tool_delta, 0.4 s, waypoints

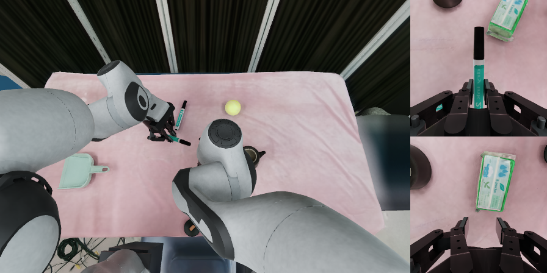R 7 737 193, -11 99 6, -73 -4 -69, 40. L -123 756 306, 37 90 -21, -49 0 -87, 15. Camera 881, 1 93 37, 100 -1 0

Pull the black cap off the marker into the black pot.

R460482466494465478500 L500500500500500500485
